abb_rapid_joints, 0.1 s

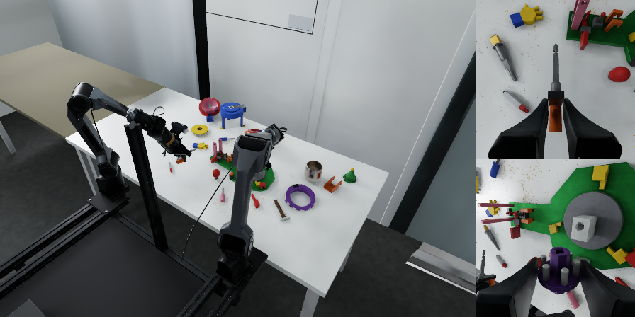R joints 16 114 -79 38 55 -4, 381 -81 114, 6 51 -86, -3 -86 -51, 48. L joints -44 77 -36 34 35 -71, 244 165 113, 45 0 -89, 6 -100 3, 17. Camera -458 -636 948, 63 45 -63, 59 -81 1
T_ROB_R: MoveAbsJ [15.8,113.7,-79.4,38.1,55.0,-3.5], vmax, fine, tool0;
T_ROB_R: g_MoveTo 48.0;
T_ROB_L: MoveAbsJ [-43.5,76.8,-35.5,33.6,34.8,-71.0], vmax, fine, tool0;
T_ROB_L: g_MoveTo 17.4;

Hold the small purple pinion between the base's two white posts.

T_ROB_R: MoveAbsJ [15.7,115.4,-78.4,39.4,52.4,-5.1], vmax, fine, tool0;
T_ROB_R: g_MoveTo 36.0;
T_ROB_L: g_MoveTo 1.8;
